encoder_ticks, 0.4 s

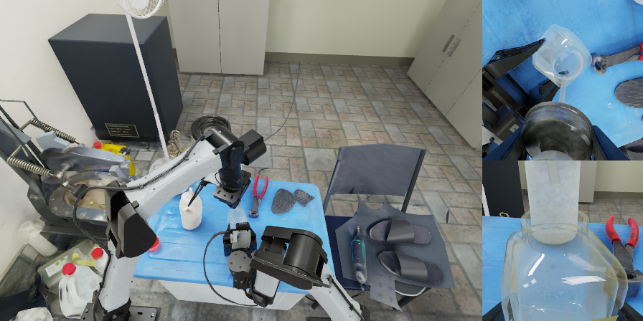R joints 68 130 37 84 60 7, 283 -1 44, 99 13 -8, 13 -99 2, 57. L joints -47 118 125 -89 0 -112, 283 9 196, 10 -9 -99, 90 -41 12, 40. Camera -126 -17 791, 69 2 -72, 5 -100 2
2819,3526,2469,3000,2729,2129,57,1517,3393,3472,1032,2045,770,40

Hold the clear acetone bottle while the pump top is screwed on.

2819,3526,2469,3000,2729,2129,17,1516,3488,3483,1048,2044,769,0
